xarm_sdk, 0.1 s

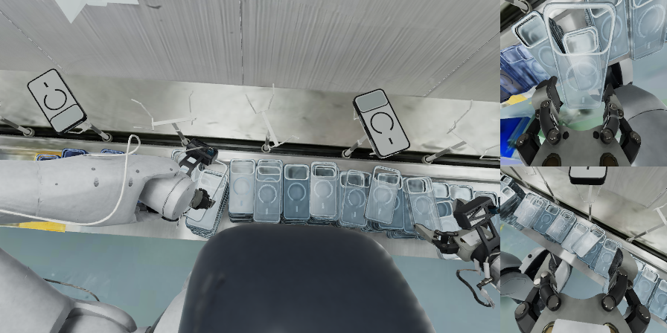R 272 -381 333, 63 45 -63, 54 -84 -6, 101. L 283 168 253, 10 -8 -99, -40 -92 3, 80. Camera 179 25 1066, 23 2 -97, 8 -100 0
right.set_servo_cartesian([272.4, -380.6, 333.5, -174.7, -50.6, 28.4])
right.set_gripper_position(711)
left.set_servo_cartesian([283.2, 167.8, 253.0, 178.0, -7.4, -23.1])
left.set_gripper_position(564)

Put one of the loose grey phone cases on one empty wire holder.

right.set_servo_cartesian([274.8, -318.4, 304.4, -173.2, -37.6, 35.2])
right.set_gripper_position(704)
left.set_servo_cartesian([315.4, 186.4, 294.7, 179.5, -8.8, -35.0])
left.set_gripper_position(492)
